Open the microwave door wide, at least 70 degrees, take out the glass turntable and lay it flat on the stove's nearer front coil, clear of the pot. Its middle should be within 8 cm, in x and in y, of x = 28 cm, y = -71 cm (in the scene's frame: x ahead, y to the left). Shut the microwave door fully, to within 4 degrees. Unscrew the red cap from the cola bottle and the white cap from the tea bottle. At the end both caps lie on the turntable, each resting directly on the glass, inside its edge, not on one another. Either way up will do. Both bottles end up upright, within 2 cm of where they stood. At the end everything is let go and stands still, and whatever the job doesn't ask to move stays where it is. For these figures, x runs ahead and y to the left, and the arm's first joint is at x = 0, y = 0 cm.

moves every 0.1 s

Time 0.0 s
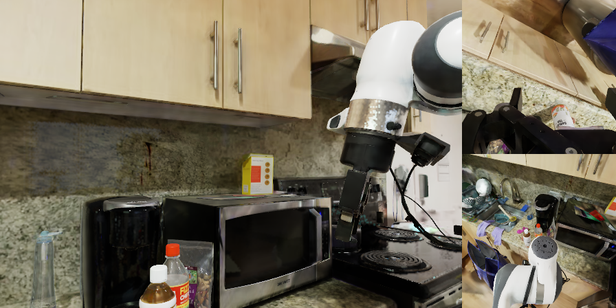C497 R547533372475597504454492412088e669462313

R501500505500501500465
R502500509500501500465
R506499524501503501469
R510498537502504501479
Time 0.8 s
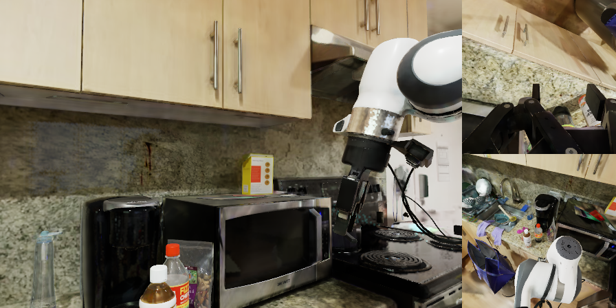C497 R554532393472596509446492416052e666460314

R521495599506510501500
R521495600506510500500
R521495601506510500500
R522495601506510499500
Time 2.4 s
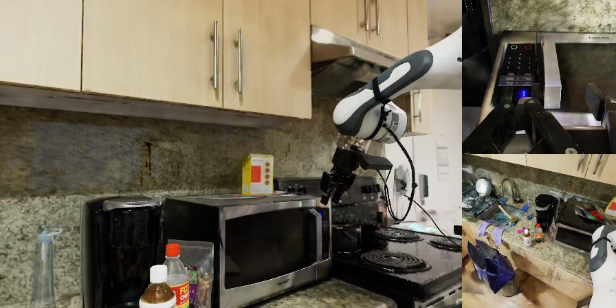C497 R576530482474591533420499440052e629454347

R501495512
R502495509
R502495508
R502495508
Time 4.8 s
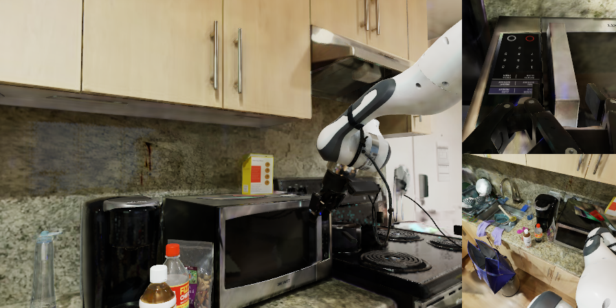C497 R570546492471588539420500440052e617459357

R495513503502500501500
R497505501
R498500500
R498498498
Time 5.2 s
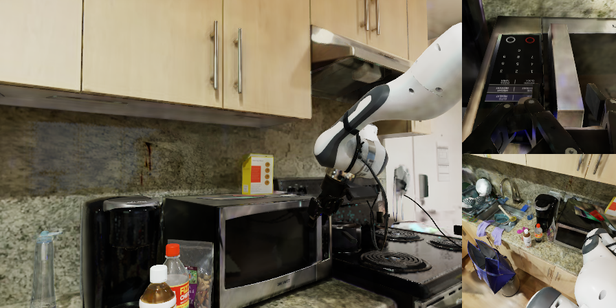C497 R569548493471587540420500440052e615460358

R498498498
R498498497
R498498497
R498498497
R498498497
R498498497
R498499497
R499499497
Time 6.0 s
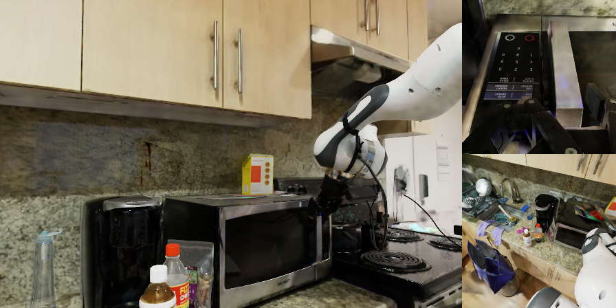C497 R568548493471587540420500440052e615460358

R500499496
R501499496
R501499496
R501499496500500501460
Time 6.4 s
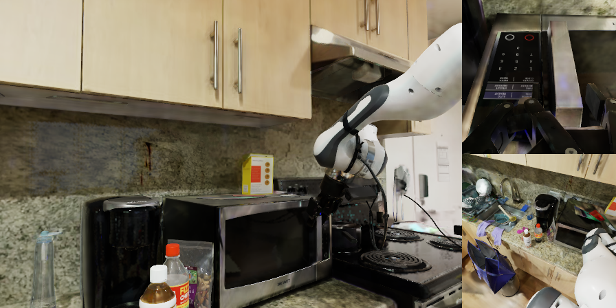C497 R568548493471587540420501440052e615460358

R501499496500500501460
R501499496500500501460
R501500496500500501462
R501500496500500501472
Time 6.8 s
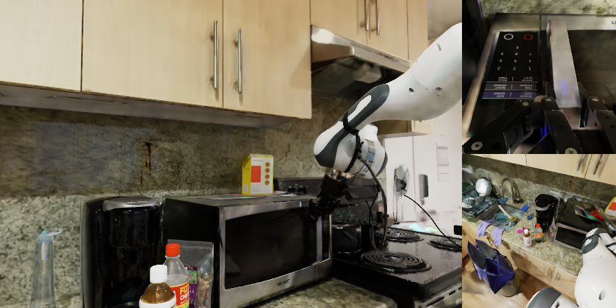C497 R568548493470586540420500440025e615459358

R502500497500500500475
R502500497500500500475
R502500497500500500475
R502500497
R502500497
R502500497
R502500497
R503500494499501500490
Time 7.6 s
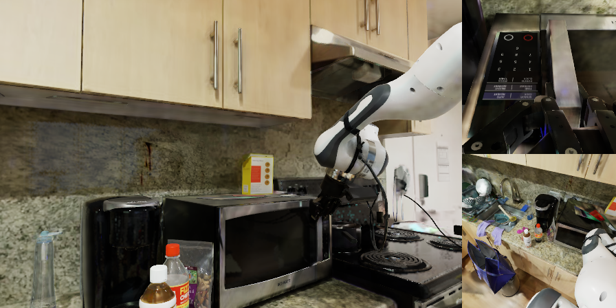C497 R568548493470586541420500441025e616459357

R505500492499502500490
R510500483499506500490
R514500474499509499490
R520500460499514499490
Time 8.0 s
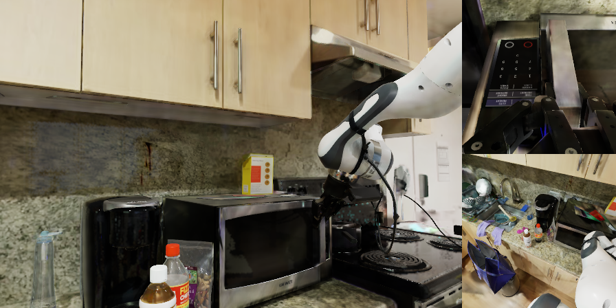C497 R570548489472586542417500445025e619457354

R524500450499518500490
R525500439500521500490
R519500449500516501490
R519499443500518502490
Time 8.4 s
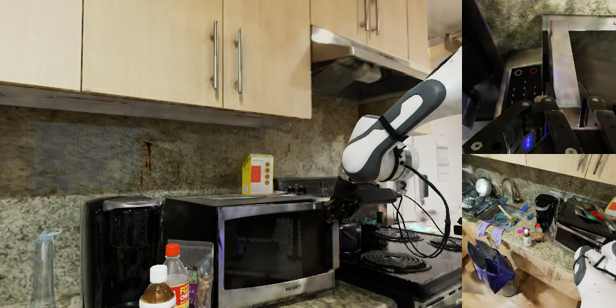C497 R577548475481587546408502460025e631453344

R516499436500520502490
R516499426500524502490
R512499419499526502490
R508499416499527501490
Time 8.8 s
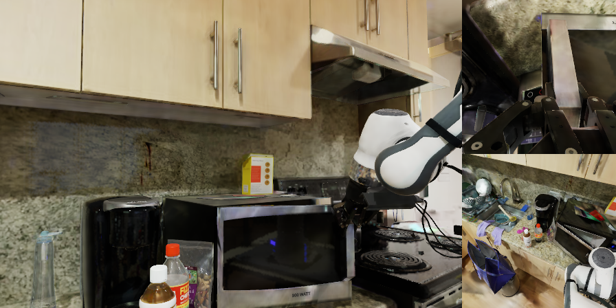C497 R581548456491586550402501481025e641452330

R502499415499527501490
R497499416500527501490
R491499418500527500490
R487499420501527500490
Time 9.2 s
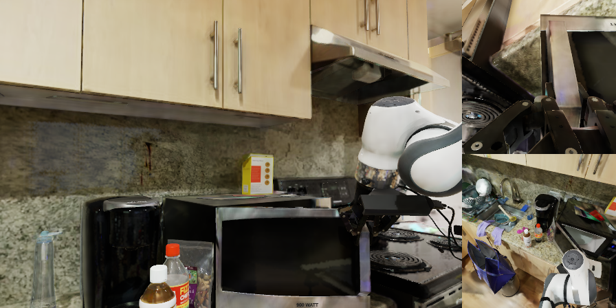C497 R580548432504587550400500507025e647455312

R481499423501527500490
R477499425501527500490
R471499428500527501490
R468499430499527501490
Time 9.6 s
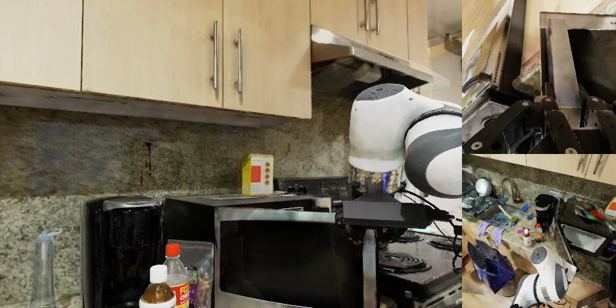C497 R573548409516586549405499532025e649458302

R463499433498527501490
R459499435498528500490
R454499437497529499490
R450499439496530499490
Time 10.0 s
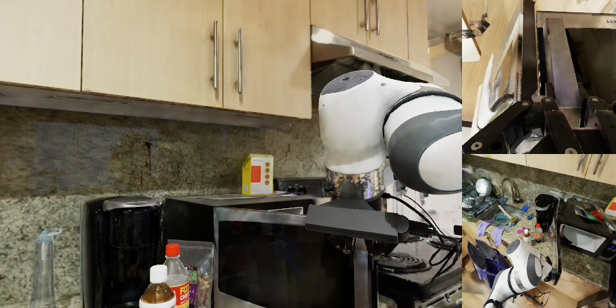C497 R562548391526585546416496554025e644457302

R445499441495530499490
R441499444495530499490
R441499449495530499490
R440499454494529499490
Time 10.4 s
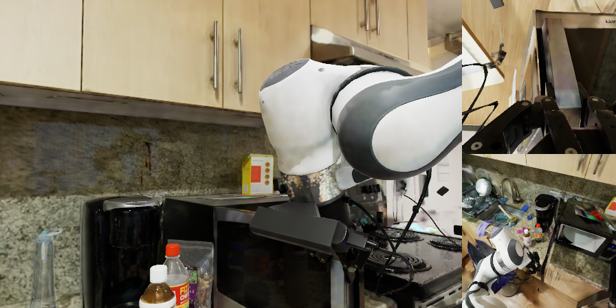C497 R547548376535585539431495572026e631454311

R446499462494526499490
R451499468494523499490
R463499477495518498490
R472499483496514498490
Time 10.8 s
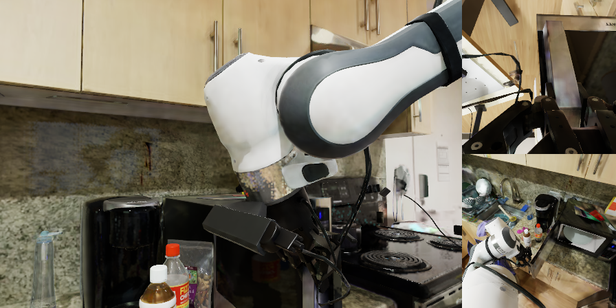C497 R535548369539587531443497582025e620453323

R483499489497510497525
R490499493498507497525
R494499495498505497525
R495498498499505498516
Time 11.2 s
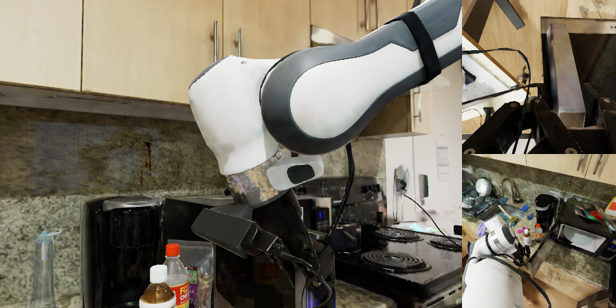C497 R532549366542587527447499585043e616454328

R496495500499505498507
R496494500500505499500
R496494501500504499500
R496494501500504499500
R496495501500504499500
R496495501500504499500
R496495501500504499500
R496494501500504499500
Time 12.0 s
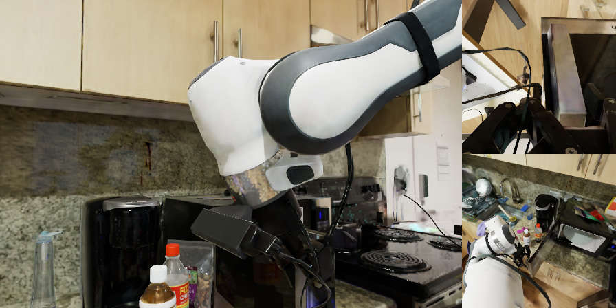C497 R532549366542587527448499585050e616454328

R496495501500504499500
R495495500499503499500
R496497500499503499500
R497497500499503499500
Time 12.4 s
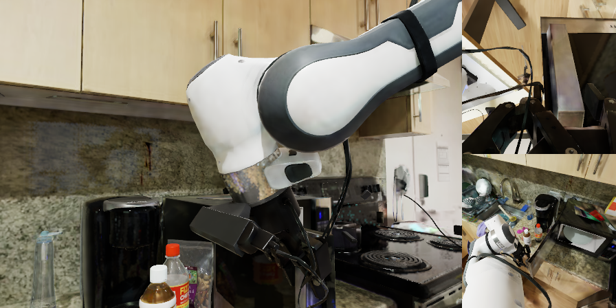C497 R532548366542587526448499586050e616454328

R497497500499503499500
R497497500499503499500
R497497500499503499500
R497497500499503499500
R497497500499503499500
R497498500
R497499500
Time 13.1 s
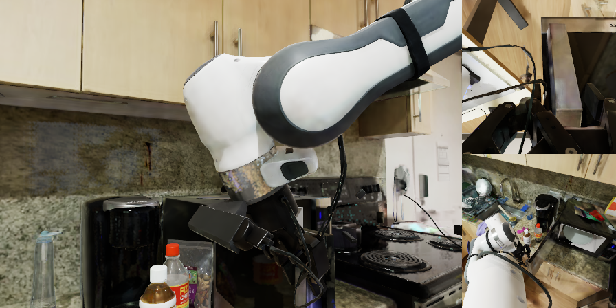C497 R531548366543587525450500587050e615454329

hold
hold
hold
hold
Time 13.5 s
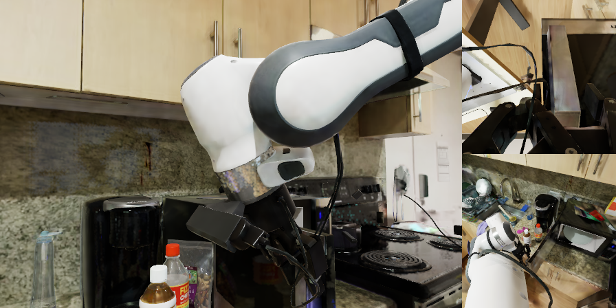C497 R531548366543587524451500587050e614454331

hold
hold
hold
hold
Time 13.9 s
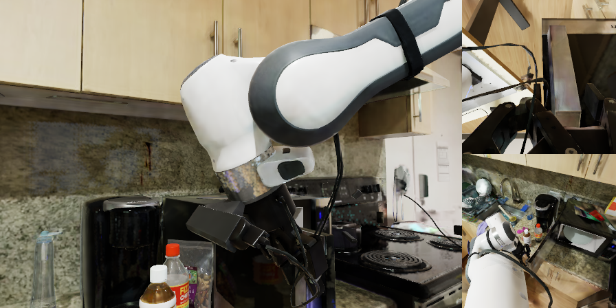C497 R531548366543587524451500587050e614454331

R499496500501500500522
R497492499501500500522
R492482496501500500518
R487473494501499500509
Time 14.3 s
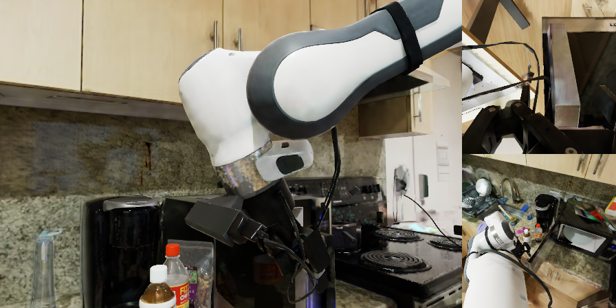C497 R530545365544587524451500587072e614455331

R482461492500496498500
R478453491500493497500
R480447493498485494500
R482445495497477492500
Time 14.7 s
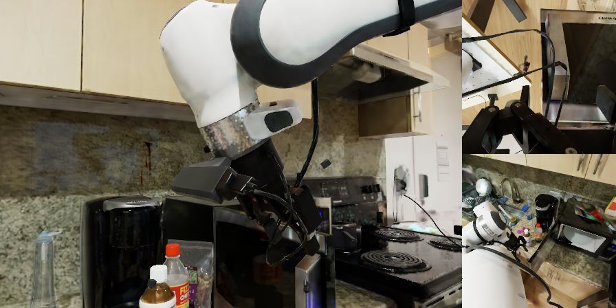C497 R526530362545585529445501583072e612455332

R489450503496472489500
R494455510495470488500
R504469523495469486500
R512479534495468485500
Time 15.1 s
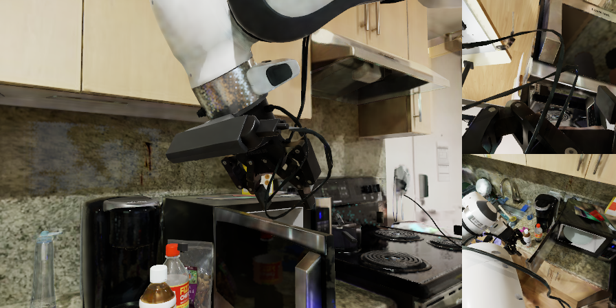C497 R525517366545581539424511564072e612455331

R523490549496466483500
R533494561496464481500
R541498572497460480500
R547500577498456479500
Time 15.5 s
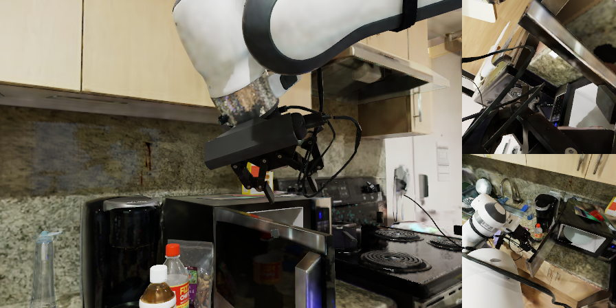C497 R531515384544575549411529534072e617454328

R551500579498454478500
R555500578499454477500
R552505575499453476500
R547510572499453476500
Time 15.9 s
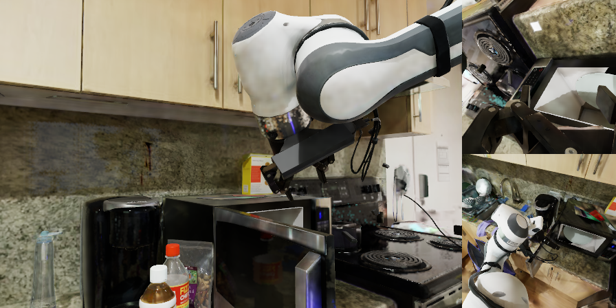C497 R541515406536569563412547499072e628453320

R534524565499453477500
R522535560499453477500
R504551552499454478500
R491562546499454479500
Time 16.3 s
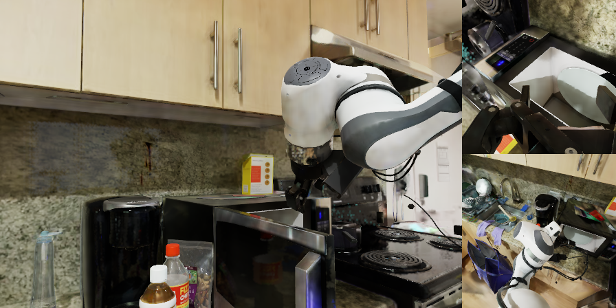C497 R548524429517563576437566459072e634453319

R480570541499456481500
R473575539498457482500
R468578539498458482500
R466579539497458482500
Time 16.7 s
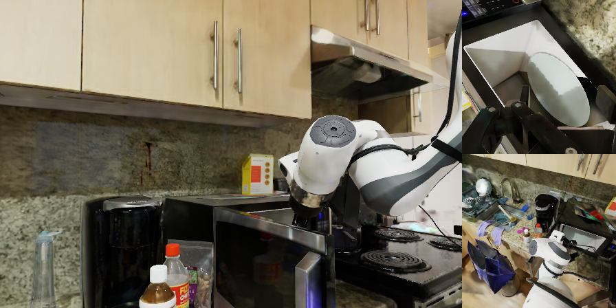C497 R542541441498561580467575442072e629452328

R464579540497459482500
R461577541496459483500
R461572540496462485500
R461568537496464486500
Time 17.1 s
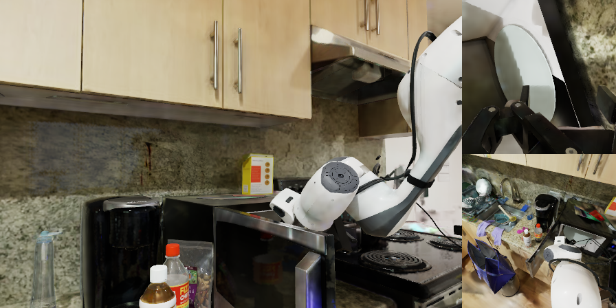C497 R533565455478563574509577437072e616457351

R463559536496471489500
R465551536496477492500
R467541535496484496500
R469534535496488498500
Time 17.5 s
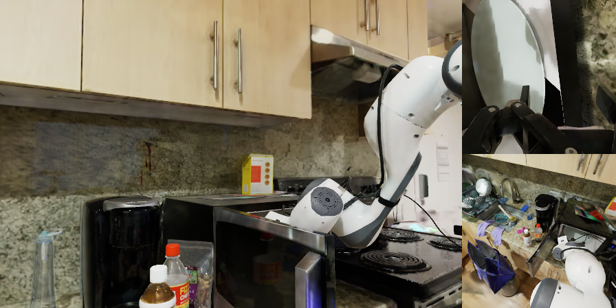C497 R525579467472566569527575439072e608467368

R474528528496491500500
R479524521497493500500
R485521511497494501500
R490520504497494501500
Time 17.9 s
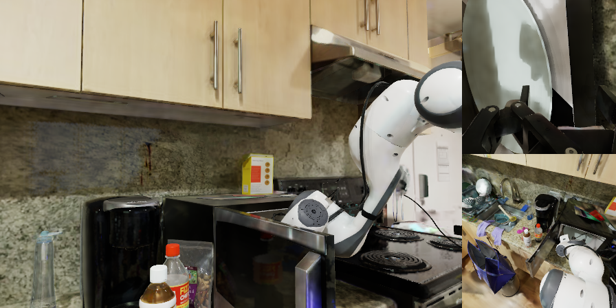C497 R520586475471567568529574440072e603475377

R493517499496495501500
R495515496496496502500
R495509494496496502500
R496505492496496503500
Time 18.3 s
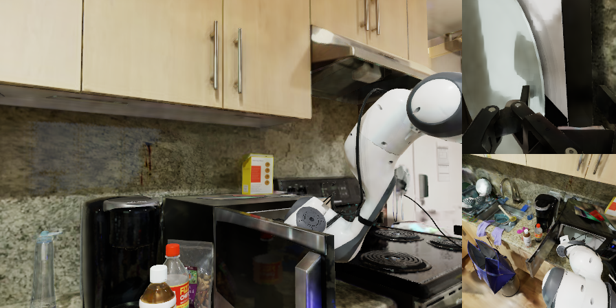C497 R519590476470567568531574440072e602478379

R496502492496497503500
R497500491496497503500
R497500491496497502500
R498500490496497502500
R498501490496497502500
R498501490496497502500
R498501490496497502500
R498501490496497502500
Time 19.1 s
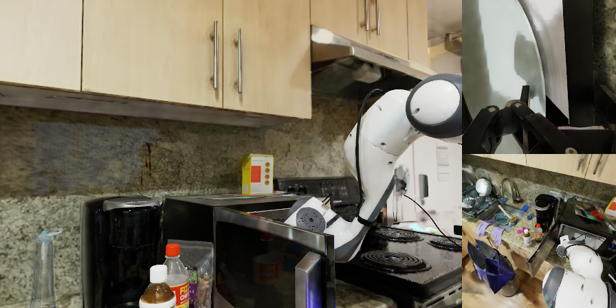C497 R519590477470567568530574440072e602478380

R498501490496497502500
R499501492497497502500
R500500494498498501500
R501500496
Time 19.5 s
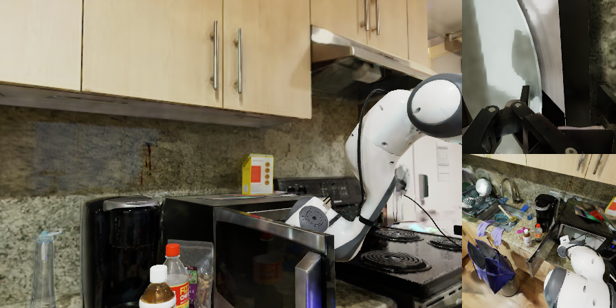C497 R519591475467568566531573439072e603478380

R500500497
R500500497
R500500497
R500500497
R500500497
R500500497
R501500498
R501500498
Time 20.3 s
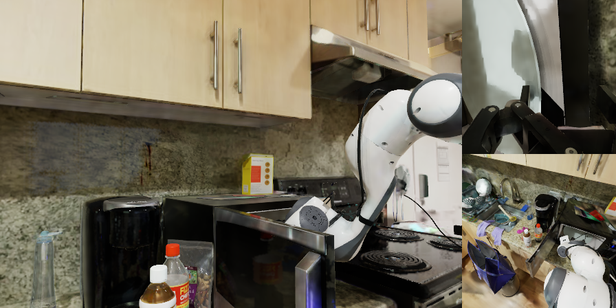C497 R518591475467568565531573439072e603478380

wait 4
R504501497
R505503496
R510504490
R516504485
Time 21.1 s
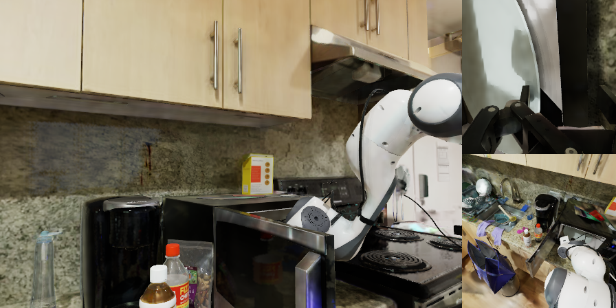C497 R518591474466568565531574440073e603478380

R521504478
R526504474
R529504471
R530505470
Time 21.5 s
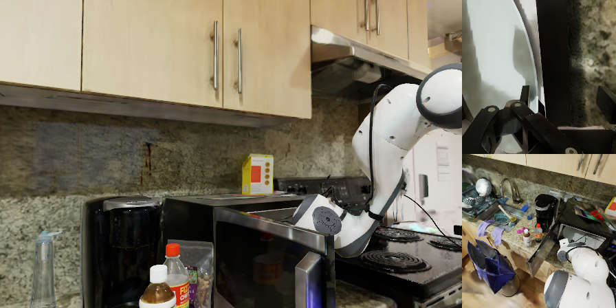C497 R522591470465568564531573440073e606475378

R531505470
R531505471500503498500
R531506471500503498500
R532506471
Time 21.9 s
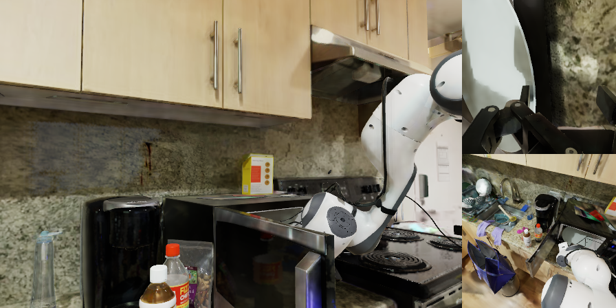C497 R529590463465568564531573439073e609470374

R532507471
R531507471
R527502475
R523497480
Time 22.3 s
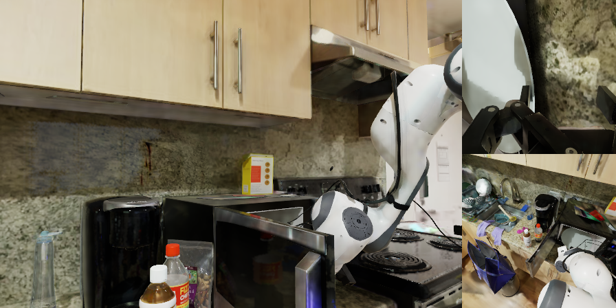C497 R535590457466569564531573439073e612466370

R517490486
R512481491
R508479494
R506478497
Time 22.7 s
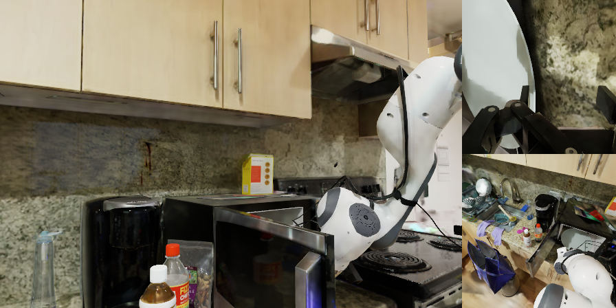C497 R537587454466569564531573439073e613464366

R506483499
R506489500
R506493500
R506495500
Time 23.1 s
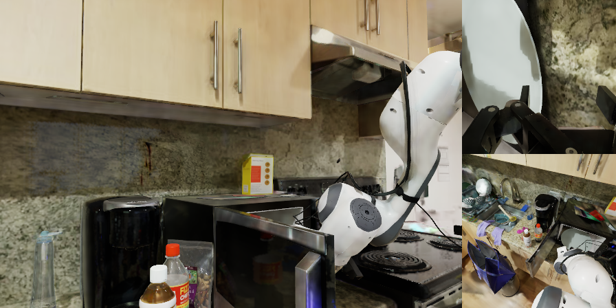C497 R537585453466568564531573439073e614463364

R506495500
R505495501
R505494501
R505494501
R505494501
R505494501
R505494501
R504495500
R502496499
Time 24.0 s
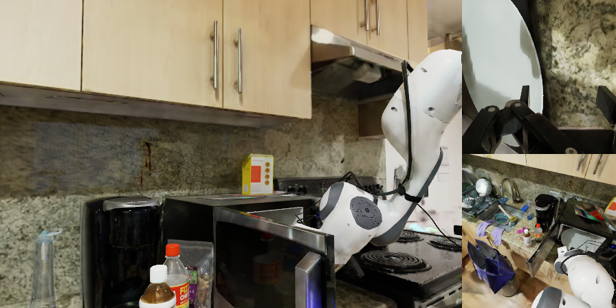C497 R538584454467569565531573439073e614462364

R500498499
hold
hold
hold
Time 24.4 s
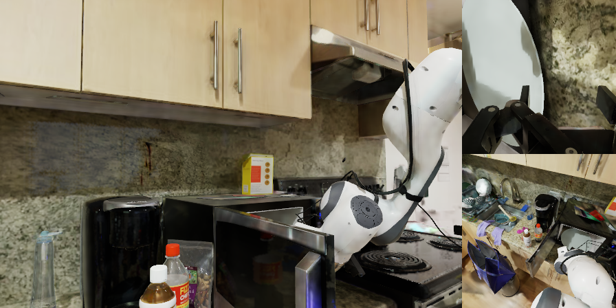C497 R539584454467569565531573439073e615462363

R498500500501500501467
R497500501503500501467
R495500504506500503471
R492500507510500505481
